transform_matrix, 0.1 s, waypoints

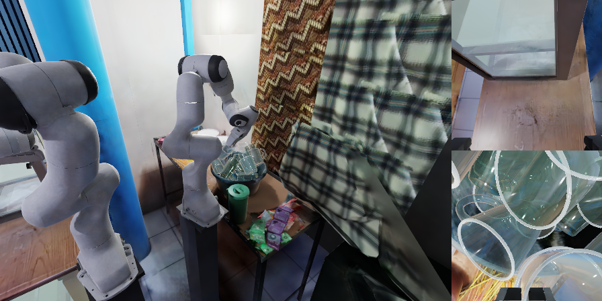R 166 -643 -24, 42 15 -89, -23 97 5, 4. L 398 359 135, 35 17 -92, -9 -97 -21, 78. Camera -681 242 590, 63 -61 -47, -69 -72 0
right matrix: -0.876 -0.232 0.424 0.166 -0.185 0.971 0.148 -0.643 -0.446 0.051 -0.894 -0.024; gripper: 0.004
left matrix: 0.931 -0.091 0.353 0.398 -0.158 -0.973 0.167 0.359 0.328 -0.211 -0.921 0.135; gripper: 0.078

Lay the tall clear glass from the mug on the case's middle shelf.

right matrix: -0.874 -0.240 0.422 0.160 -0.193 0.969 0.152 -0.644 -0.446 0.051 -0.894 -0.017; gripper: 0.000
left matrix: 0.931 -0.093 0.353 0.398 -0.162 -0.972 0.173 0.359 0.327 -0.218 -0.920 0.135
